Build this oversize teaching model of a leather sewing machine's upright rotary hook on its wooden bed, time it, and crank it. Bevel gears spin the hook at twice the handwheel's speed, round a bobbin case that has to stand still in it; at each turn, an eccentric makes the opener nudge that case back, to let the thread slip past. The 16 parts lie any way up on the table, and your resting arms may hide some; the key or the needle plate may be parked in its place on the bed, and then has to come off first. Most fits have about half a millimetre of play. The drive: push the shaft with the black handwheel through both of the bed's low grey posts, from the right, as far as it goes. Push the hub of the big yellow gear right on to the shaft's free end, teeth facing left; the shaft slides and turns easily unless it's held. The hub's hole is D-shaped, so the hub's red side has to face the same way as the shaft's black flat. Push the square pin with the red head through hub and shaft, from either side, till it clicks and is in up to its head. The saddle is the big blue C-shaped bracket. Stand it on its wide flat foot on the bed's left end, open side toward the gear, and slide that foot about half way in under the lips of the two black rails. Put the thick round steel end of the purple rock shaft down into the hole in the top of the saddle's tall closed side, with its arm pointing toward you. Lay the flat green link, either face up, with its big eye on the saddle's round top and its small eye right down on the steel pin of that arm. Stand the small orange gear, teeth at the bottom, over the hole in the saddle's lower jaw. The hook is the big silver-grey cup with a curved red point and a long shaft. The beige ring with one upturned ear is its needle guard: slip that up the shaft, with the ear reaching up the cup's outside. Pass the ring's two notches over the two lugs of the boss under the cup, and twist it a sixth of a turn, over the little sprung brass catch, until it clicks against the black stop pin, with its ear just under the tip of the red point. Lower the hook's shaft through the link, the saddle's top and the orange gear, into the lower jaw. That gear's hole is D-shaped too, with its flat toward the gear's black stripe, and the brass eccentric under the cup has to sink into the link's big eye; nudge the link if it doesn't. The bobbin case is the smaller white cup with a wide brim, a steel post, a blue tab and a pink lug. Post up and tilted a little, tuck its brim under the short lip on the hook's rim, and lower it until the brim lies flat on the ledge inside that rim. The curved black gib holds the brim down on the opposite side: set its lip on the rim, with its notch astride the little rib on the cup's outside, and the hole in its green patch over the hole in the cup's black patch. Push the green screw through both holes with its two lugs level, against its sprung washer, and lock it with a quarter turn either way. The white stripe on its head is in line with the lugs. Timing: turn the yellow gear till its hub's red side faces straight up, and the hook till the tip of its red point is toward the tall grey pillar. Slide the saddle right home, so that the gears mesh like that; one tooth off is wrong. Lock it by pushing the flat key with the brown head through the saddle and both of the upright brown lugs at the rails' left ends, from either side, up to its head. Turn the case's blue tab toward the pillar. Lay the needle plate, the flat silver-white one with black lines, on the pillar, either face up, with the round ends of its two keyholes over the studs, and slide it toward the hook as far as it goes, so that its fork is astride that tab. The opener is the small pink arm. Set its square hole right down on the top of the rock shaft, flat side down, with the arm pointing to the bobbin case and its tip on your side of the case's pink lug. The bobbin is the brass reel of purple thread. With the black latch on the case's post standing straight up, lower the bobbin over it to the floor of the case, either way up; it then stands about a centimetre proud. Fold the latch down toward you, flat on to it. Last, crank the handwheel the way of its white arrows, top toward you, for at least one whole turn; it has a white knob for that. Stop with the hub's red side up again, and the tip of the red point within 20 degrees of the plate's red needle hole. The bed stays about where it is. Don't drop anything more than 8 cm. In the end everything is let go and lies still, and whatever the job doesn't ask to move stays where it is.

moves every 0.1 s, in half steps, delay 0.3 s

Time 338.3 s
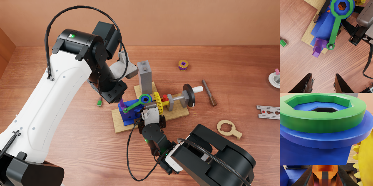C560 R497670334479524595597498522024 L476629323513599508571497430026

R502508498
R502508500
R502508500
R502506500
R504506500
R504506498
R504506498
R504506498
R504508500
R504506498
R504506500
R504506500
R504506498
R504506500
R504506500
R504506500
R504506498
R504506500
R504506500
R502498500500500500490
R500490502502502502490
R500490502
R500492502
R498496500500500500490
R498502498
R498502500500498500514
R500502500500500500506
hold
R500496500
R500492500
R498492500
R498492500
R500492500
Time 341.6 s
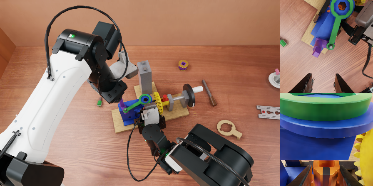C560 R497671334478525594597498523030 L476629323513599508571497430026

R500492502
R500492502
R500492500
R500492500
R500492500
R498492500
R498492500
R500492500
R500492502
R500492502
R500494500
R500492500
R500492500
R500492500
R500492500
R500492502
R500494502
R500494502
R500494500
R500494500
R500494502
R500494502
R500494502
R500494500
R499492492
R499490484500498502500
R505488478
R506486472
R506478472
R506470474504502504500
R508470473504502506500
R510472473504504506500
R510474475504504506500
R511472477504504506500
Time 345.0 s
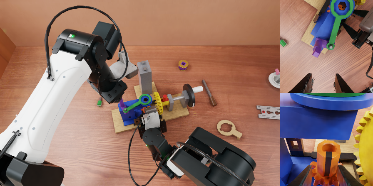C560 R497672329477527594597496525030 L476629323513599508571497430026

R511472479502504506500
R511472479502504506500
R509474479502504506500
R509482483502504506500
R509486489502504506500
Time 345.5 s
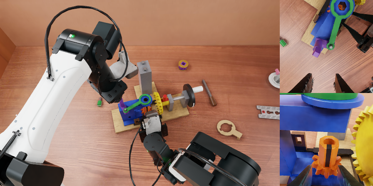C560 R498670325477526594597496525030 L476629323513599508571497430026

R509486491500504506500
R508486493
R508486493
R508486493
R508486493
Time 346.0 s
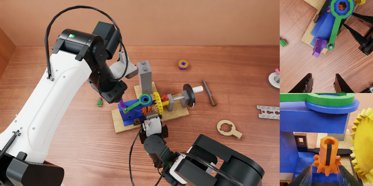C560 R498669324477526594597497524030 L476629323513599508571497430026

R508486493
R506488494
R506492494
R504494494
R504492496
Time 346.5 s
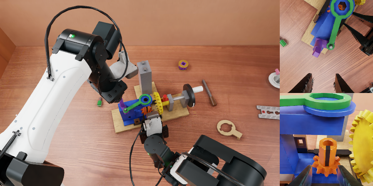C560 R499668324478525594597498524030 L476629323513599508571497430026

R504492496
R504492496
R504492496
R504492496
R504494496
R502496496
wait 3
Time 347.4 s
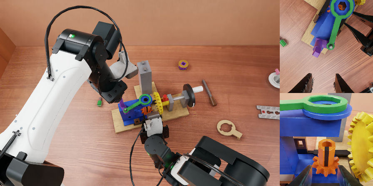C560 R499667323478525594597498523030 L476629323513599508571497430026

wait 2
L470512500497498512500
L442524500494496526500
L436526502494496528500
L424536501490498535500
L416542502487500539500
L422540499486502535500
L418540501484504537500
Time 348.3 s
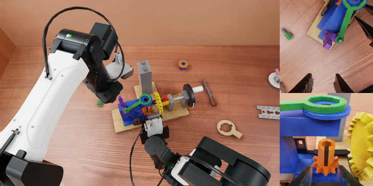C560 R499667323478525594597499523030 L467631323501600506574503432026

L414538498483506539500
L424534499484506535500
L418536499482506537505
L412536498480506537505
L422532495480506533500
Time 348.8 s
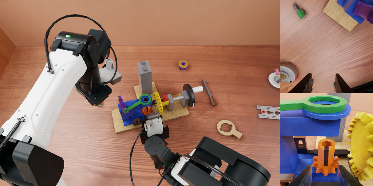C560 R499667323478525594597499523030 L455637323483599498573511432026

L418534495476508536500
L414534496474510538500
L422532495476508534500
L418532495474510534500
L414530496472510534500
